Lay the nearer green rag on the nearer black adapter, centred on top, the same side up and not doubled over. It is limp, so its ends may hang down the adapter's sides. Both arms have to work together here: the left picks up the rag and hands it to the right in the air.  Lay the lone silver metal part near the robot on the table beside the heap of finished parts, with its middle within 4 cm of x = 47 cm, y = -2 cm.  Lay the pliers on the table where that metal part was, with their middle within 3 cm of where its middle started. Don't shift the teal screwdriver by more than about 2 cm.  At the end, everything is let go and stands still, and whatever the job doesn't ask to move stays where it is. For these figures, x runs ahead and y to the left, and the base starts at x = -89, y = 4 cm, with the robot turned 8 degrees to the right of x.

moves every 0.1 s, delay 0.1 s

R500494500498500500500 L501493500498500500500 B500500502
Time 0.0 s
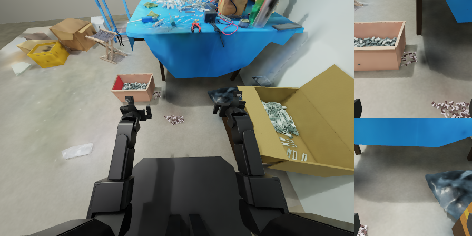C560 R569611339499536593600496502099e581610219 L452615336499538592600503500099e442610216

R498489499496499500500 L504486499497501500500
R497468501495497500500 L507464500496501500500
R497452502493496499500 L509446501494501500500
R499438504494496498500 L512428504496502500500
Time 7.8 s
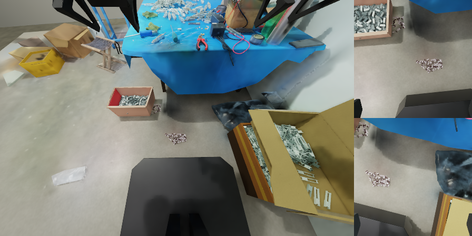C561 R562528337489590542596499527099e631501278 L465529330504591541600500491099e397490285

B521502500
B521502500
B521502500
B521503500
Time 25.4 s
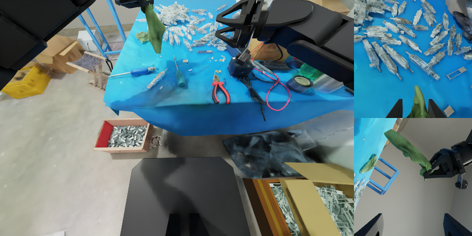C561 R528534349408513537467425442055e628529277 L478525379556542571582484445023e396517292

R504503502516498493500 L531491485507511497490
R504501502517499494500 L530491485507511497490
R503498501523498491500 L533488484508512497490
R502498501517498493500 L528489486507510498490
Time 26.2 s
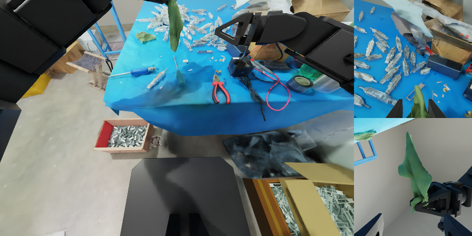C561 R530537349409515538460477411055e628530277 L501519368579523557560493420023e401522296

R500494501511498497500 L517491492505507498490
R500494502509499497500 L516492494504506498490
R500493501508499497500 L514494496503504498490
R500493501506499498500 L510495499503503499490
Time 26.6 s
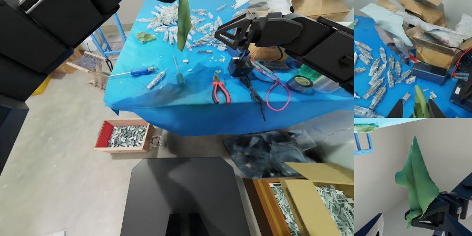C561 R530537349409515537461491408055e628530277 L507516364584518551552497415023e403523297

R500491501505499499500 L507497499502503499490
R500491501506499499500 L506497500502502499480
R500491501506500499500 L506497500502502499480
R500491501505500499500 L508496499502502499480
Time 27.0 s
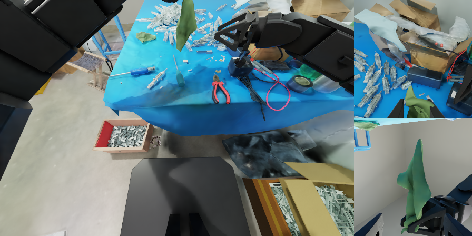C561 R530537349409515538462497408055e628530277 L510515363587515548548499412021e405523298

R499491500505499499500 L508496499502502499490
R499491500503499500500 L505497500
R499491500 L502499502
R499491500 L500499503
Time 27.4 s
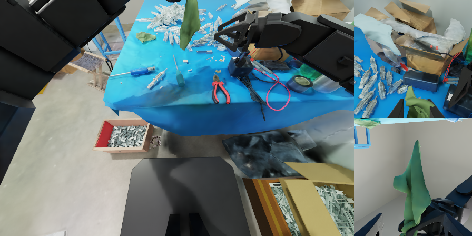C561 R530538349409515538462500408055e628530277 L512514362588514546547500412021e406523299

R499491500 L500499502
R499493500 L500498502
R499496500 L500498502
R500498500 L501498502
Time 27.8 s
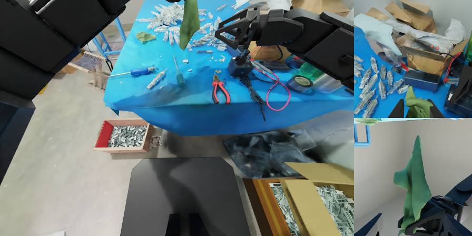C561 R530536349409515538462501408055e628529277 L512514363588514546547500412021e406524299

L501499501
hold
hold
hold
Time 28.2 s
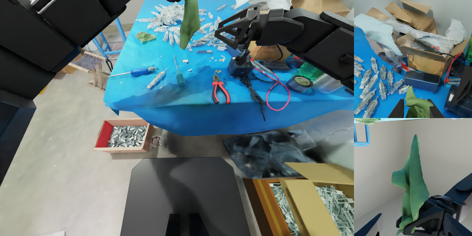C561 R530536349408514538462501407055e627529278 L512514363588514546547500412021e406524299

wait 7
R492497502
R483495503
R473494504
R471496503
R476498502
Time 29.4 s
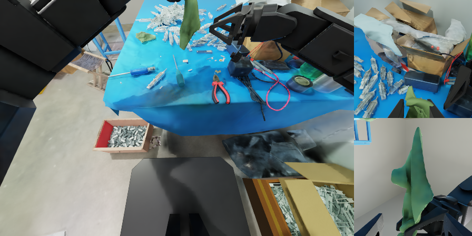C561 R523533352408513538462501408055e624530282 L512514363588514546547500412021e406524299

R482501503
R487504504
R488506504
R490506504
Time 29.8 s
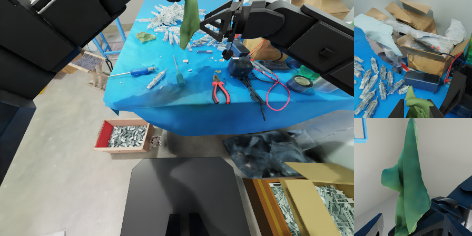C561 R517532353408512538462500407055e621531286 L512514363588514546547500412021e406524299

R492505503
R493505503
R492505503
R491505503
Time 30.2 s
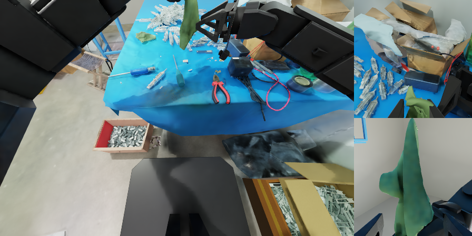C561 R515533354408512538462500407055e619531288 L512514363588514546547500412021e406524299

R493504501
R496504501501500499460
R499504500501500498460
R499504500500500498460
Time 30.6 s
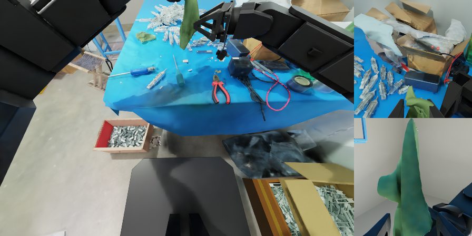C561 R513533355408512538462501407022e618531289 L512514363588514546547500412021e406524299

R498503500500500499479
R499503500500500499492
R499503499500500499492
R499502499499500499492
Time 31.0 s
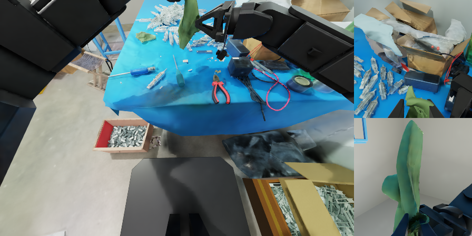C561 R513533355408513538462501407009e618531289 L512514363588514546547500412021e406524299

R499502499
R499501499
R499502498
hold
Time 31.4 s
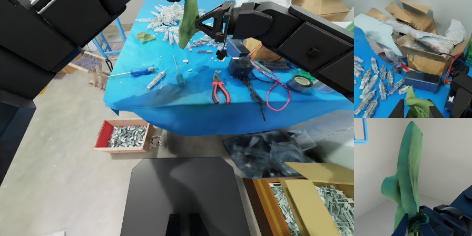C561 R513533355408513538462501408009e617531289 L512514363588514546547500412021e406524299

L500499500500500500531
L500499500500500500531
L500499500500500500526
R501496501 L500499500500500500506
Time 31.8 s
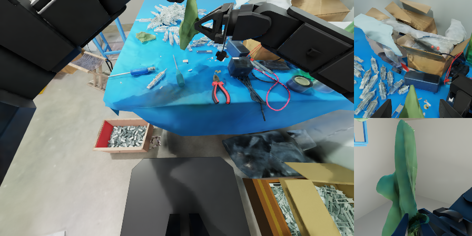C561 R513535355409515538462501408009e617531289 L512514363588514546547500412049e406524299

R501496501
R501497501
R500498500
R502498500499501502492 L496497498
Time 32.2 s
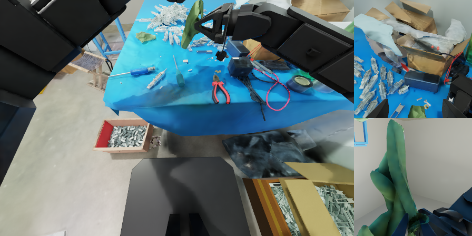C561 R513535355409515538462501408009e617531289 L512514363588514546547500412049e406524299

R504498500497502504492 L492496496
R508498500492504507492 L482491491
R510500498488505509492 L471488487
R515502497488507510492 L469490484499498503500
